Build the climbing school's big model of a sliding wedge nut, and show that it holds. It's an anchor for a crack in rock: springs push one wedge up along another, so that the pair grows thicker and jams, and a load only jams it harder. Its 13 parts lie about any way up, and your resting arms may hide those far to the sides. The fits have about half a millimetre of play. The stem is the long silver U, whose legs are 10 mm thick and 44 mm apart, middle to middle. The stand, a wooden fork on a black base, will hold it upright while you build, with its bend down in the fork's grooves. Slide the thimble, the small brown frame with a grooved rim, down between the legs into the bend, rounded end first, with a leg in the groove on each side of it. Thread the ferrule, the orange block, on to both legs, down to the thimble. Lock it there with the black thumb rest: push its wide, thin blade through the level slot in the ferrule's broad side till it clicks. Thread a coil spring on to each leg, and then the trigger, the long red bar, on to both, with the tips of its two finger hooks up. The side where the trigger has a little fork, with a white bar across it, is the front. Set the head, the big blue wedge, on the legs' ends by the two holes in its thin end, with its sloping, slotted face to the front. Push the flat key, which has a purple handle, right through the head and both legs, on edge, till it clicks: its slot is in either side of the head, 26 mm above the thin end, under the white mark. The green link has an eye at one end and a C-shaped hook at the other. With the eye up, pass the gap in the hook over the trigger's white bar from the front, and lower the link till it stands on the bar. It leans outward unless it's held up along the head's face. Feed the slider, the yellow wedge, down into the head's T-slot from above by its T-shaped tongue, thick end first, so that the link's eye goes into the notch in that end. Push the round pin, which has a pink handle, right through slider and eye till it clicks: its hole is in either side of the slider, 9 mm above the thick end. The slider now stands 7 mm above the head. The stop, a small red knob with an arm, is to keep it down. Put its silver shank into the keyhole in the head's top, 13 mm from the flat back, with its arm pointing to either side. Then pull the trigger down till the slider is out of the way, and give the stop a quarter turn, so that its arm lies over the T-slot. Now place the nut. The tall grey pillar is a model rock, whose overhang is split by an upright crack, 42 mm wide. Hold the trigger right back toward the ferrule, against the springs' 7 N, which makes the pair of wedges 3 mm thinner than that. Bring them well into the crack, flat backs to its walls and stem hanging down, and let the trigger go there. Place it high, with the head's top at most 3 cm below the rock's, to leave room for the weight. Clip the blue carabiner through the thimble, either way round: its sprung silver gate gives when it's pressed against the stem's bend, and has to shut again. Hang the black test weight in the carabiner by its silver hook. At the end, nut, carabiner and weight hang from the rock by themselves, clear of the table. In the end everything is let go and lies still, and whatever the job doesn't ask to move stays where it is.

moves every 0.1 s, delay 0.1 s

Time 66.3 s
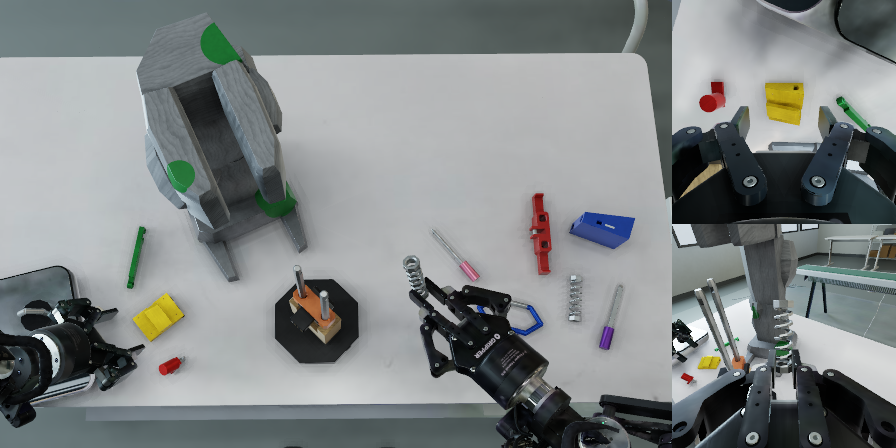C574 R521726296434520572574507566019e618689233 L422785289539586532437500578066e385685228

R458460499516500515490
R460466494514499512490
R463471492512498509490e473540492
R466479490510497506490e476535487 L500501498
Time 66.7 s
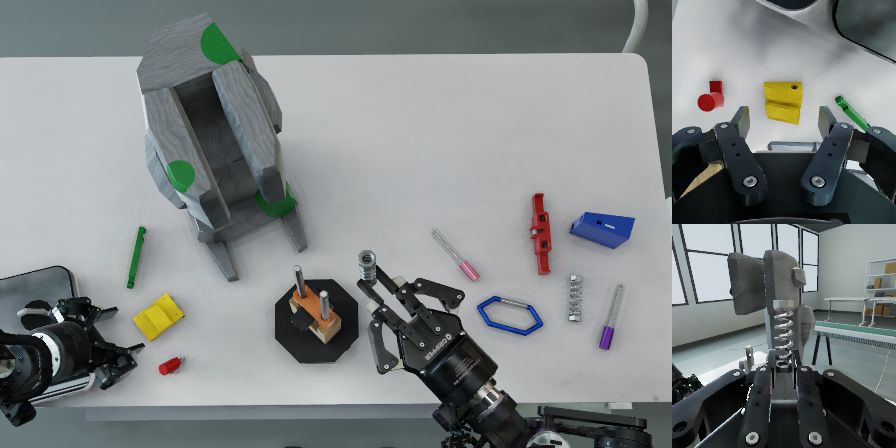C574 R505711295431492572572503569019e609703236 L422785290539587532437500578066e385684229

R471485490508497505490
R480498492505497502490
R488508494503498501490e489515486
R495509497e494511485
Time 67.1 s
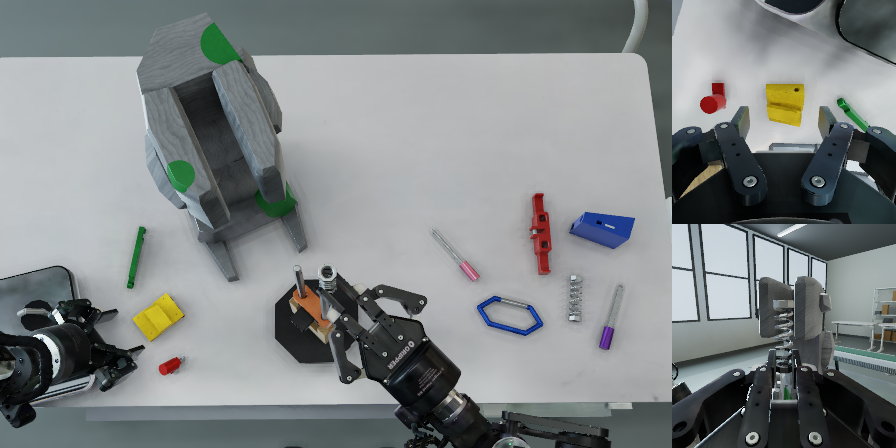C574 R496708292429483568570499572019e602711233 L422785289539587531437500578066e385684229

R500505499
hold
hold
hold
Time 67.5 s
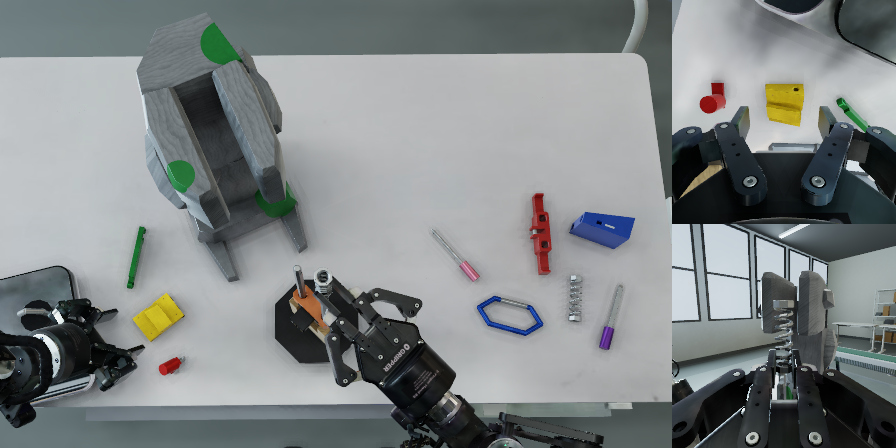C574 R496710292430483569570500571019e600714230 L422785289539587531437500578066e385684229

R499501498
R499504497499501500490
R499507498
R500509499e496508484
R500506500e496508483
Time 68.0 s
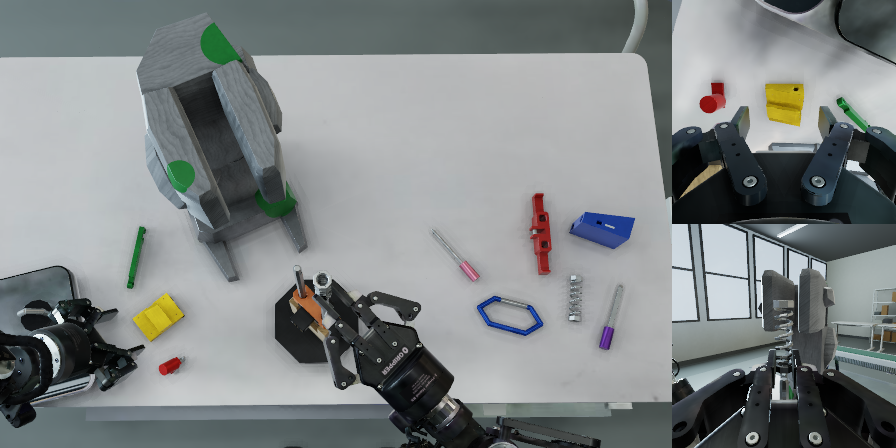C574 R496711291430483569570500571019e600715228 L422785289539587531437500578066e385684229

R501507500
R500508499
R500506500
R499506499
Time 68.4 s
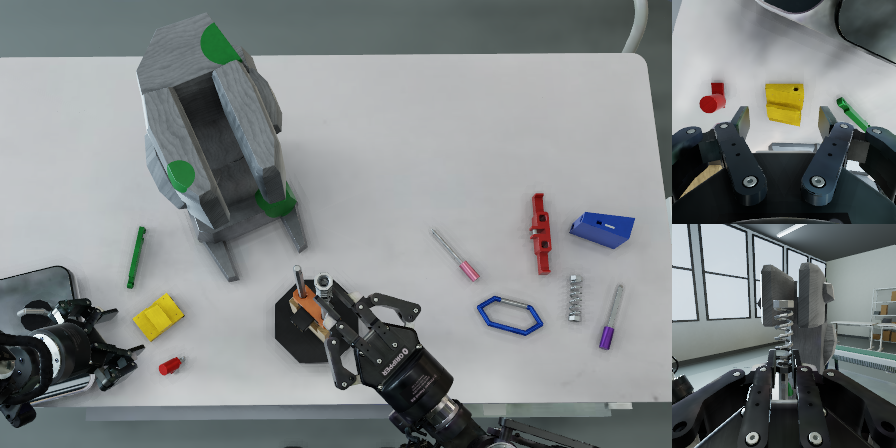C574 R496714292430483570571500571019e599717225 L422785289539587531437500578066e385684229

R499507499e497504491
R499506499e497504491
R500506500
R500507500
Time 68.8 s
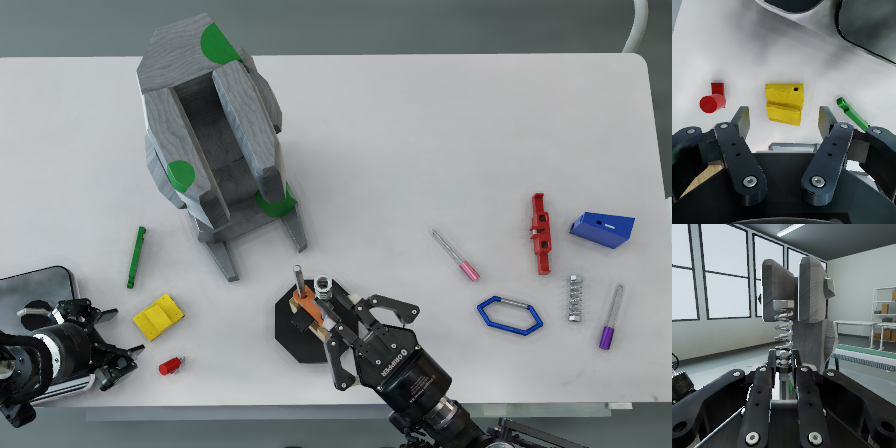C574 R496716291430483570571501571019e598718223 L422785289539587531437500578066e385684229

R500506500
R499503499
hold
hold
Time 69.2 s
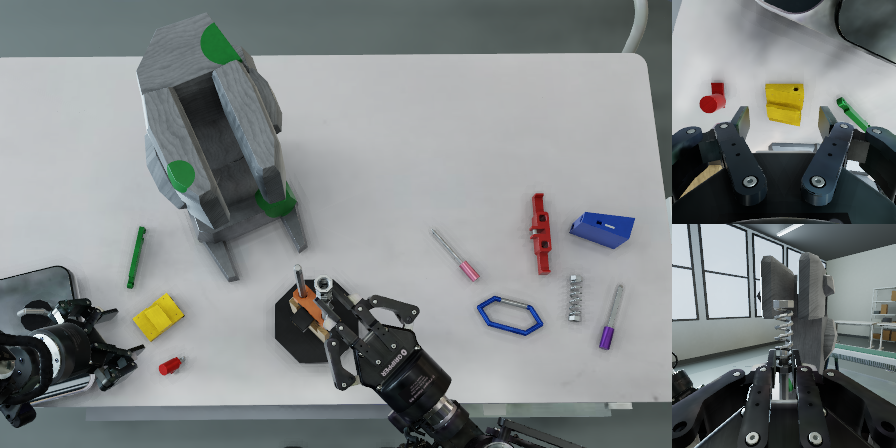C574 R496717291430483570571501571019e597718222 L422785289539587531437500578066e385684229

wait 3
R500513500
R500526500
R500535499
R500535499
R500535499
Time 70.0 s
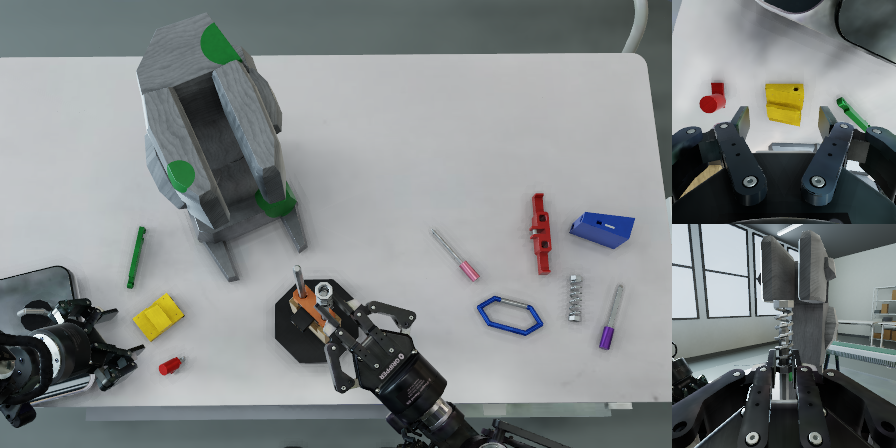C574 R496729291430483570571501571019e594720222 L422785289539587531437500578066e385684229

R499535500
R499535500
R499535499
R499531499
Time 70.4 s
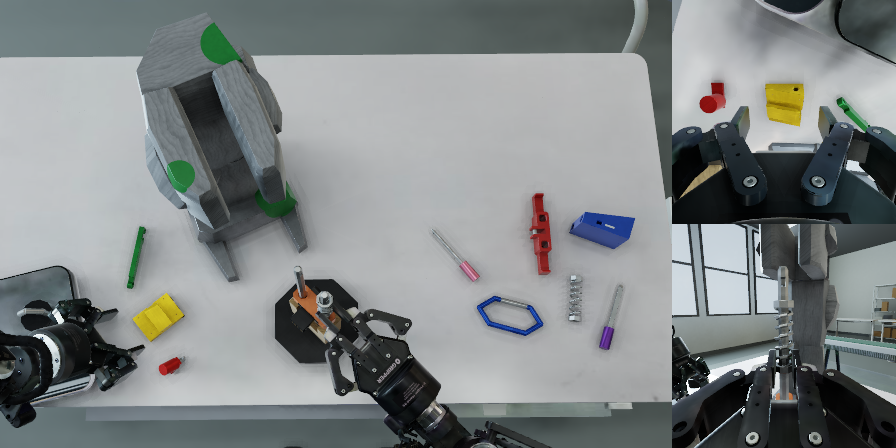C574 R496742291430483570571501571019e588723222 L422785289539587531437500578066e385684229

R499527499
R499520500
R499516500
R499509500500499499514
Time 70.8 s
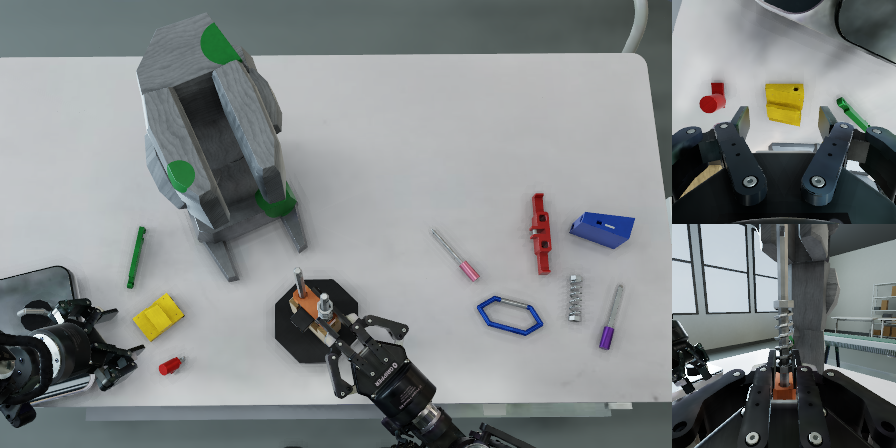C574 R496751291431483570571501571019e584725222 L422785289539587531437500578066e385684229

R499505500500499499512
R500502500500499500510
hold
hold
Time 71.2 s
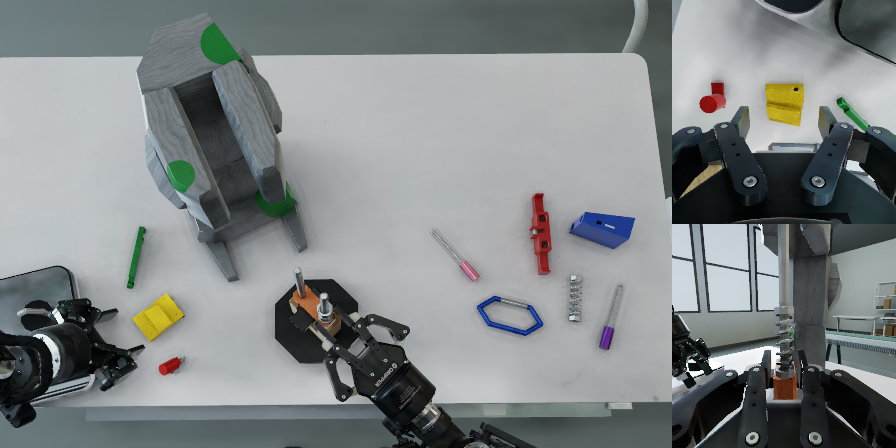C574 R496752291430484569570501571029e583725222 L422785289539587531437500578066e385684229

hold
hold
R509502491
R519504481
R528510482503498493500
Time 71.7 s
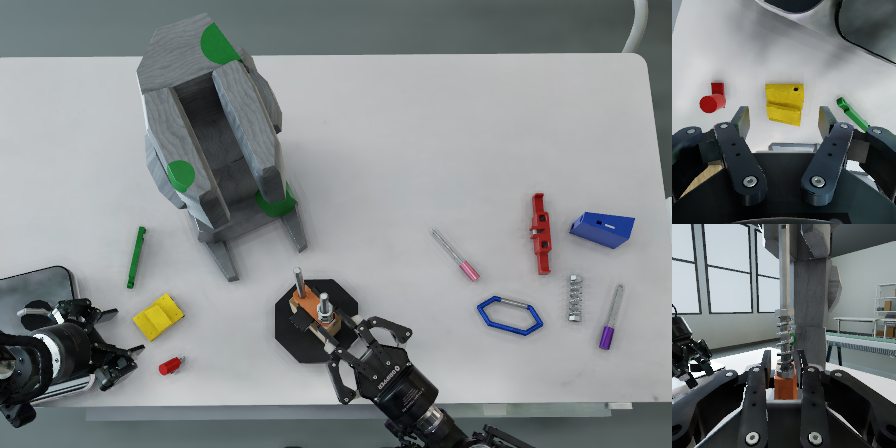C574 R499752287429483569570500572029e586724222 L422785289539587531437500578066e385684229

R531512489506495487500
R533513499511492479500
R532512504514488473500
R533510507516487471511
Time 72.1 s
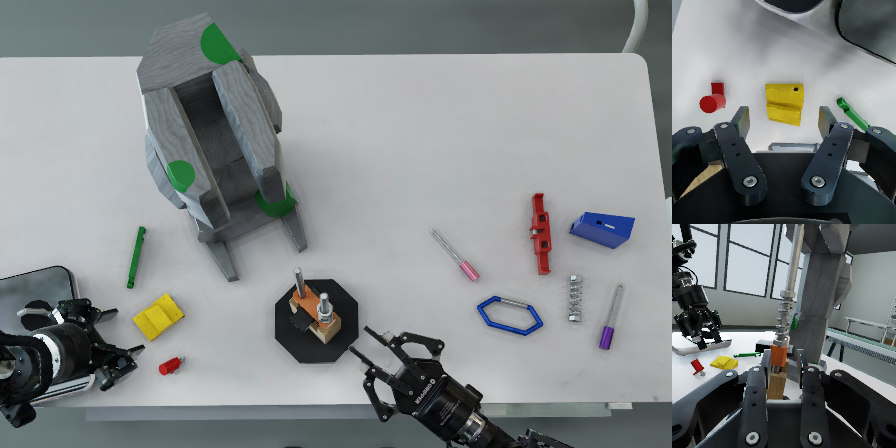C574 R511758284418496558556473578029e597717222 L422785289539587531437500578066e385684229

R533510506516487471511
R534511506516488470508
R535510506516488470500
R537509505515488470500
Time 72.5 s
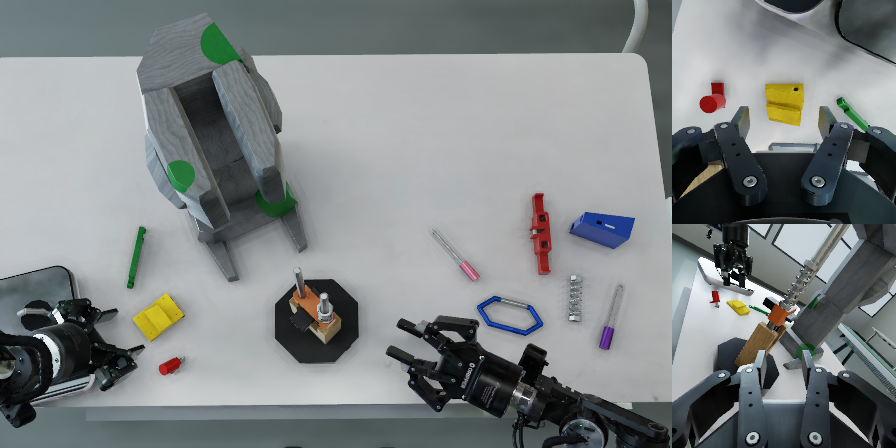C574 R523763285412522543522438576041e610705227 L422785289539587531437500578066e385684229

R538510504515488470500
R539510503515488470500
R539510503515489470500
R541510503515489470500
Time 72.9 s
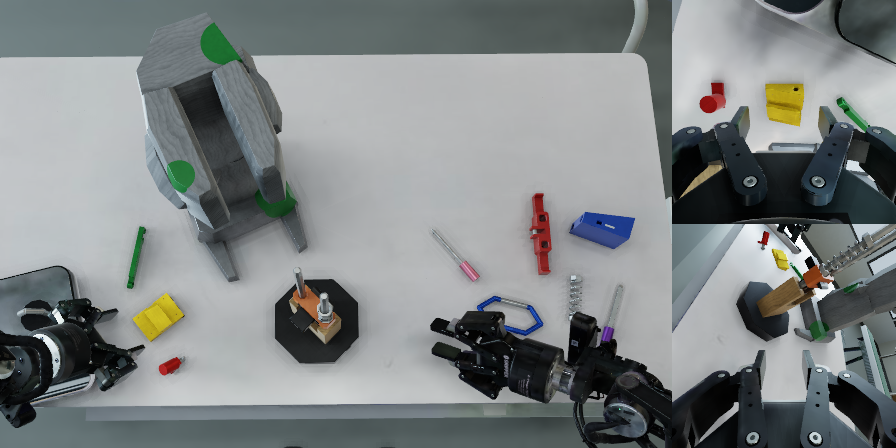C574 R539768286422551536478424561041e618693228 L422785289539587531437500578066e385684229

R542510502514489470500
R543509502514490470500
R543508501514490470500
R542508500513490469500
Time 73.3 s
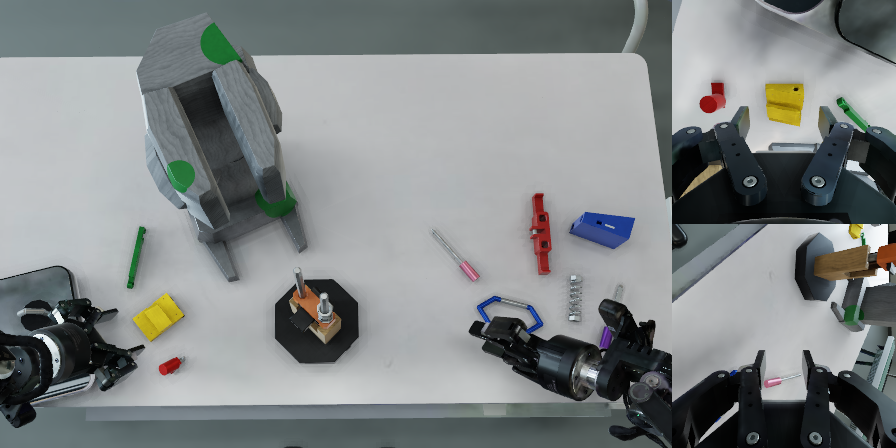C574 R556773286444574538438433540041e622683228 L422785289539587531437500578066e385684229

R542508500513490469500
R542507501513491470500
R543509500512492470500
R542509501510494472500
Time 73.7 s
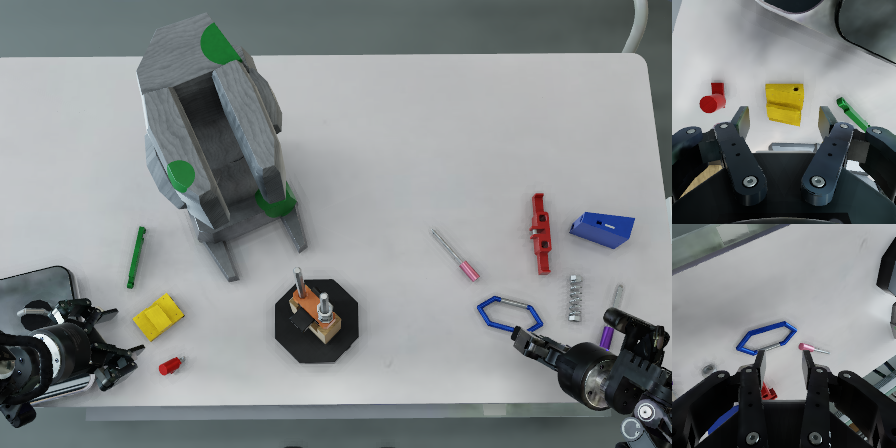C574 R575777286477585547409464520041e623679227 L422785289539587531437500578066e385684229

R540509503509495474500
R538508506508496477500
R536507507507497480500
R525513510504499487500
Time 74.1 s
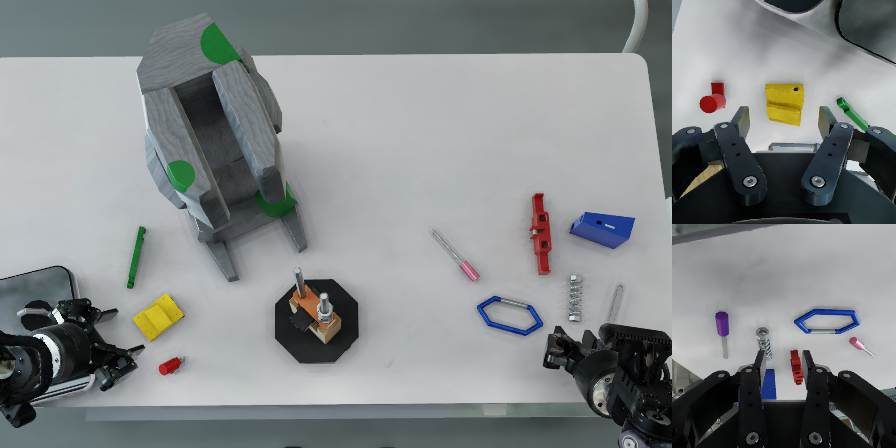C574 R591780288503582557401496511041e622681228 L422785289539587531437500578066e385684229

R511520513501500495500
R502513509
R500504504
hold
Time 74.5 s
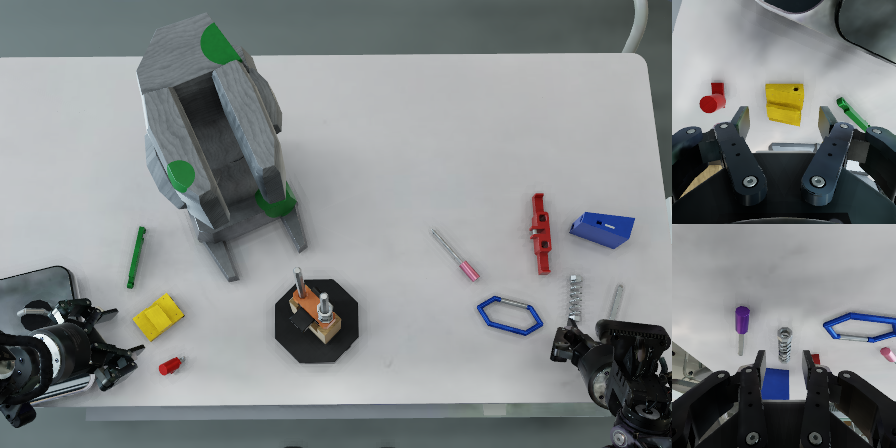C574 R594785291507582557401501511041e621685230 L422785289539587531437500578066e385684229

hold
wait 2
R500506504
R500512508
R500516510
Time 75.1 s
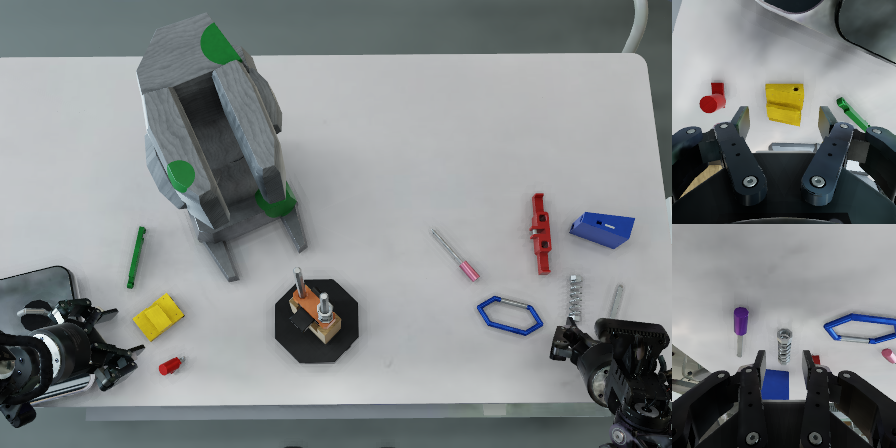C574 R595788293507582557401501511041e620687231 L422785289539587531437500578066e385684229

R499516511
R500514510
R500512509
R501509507
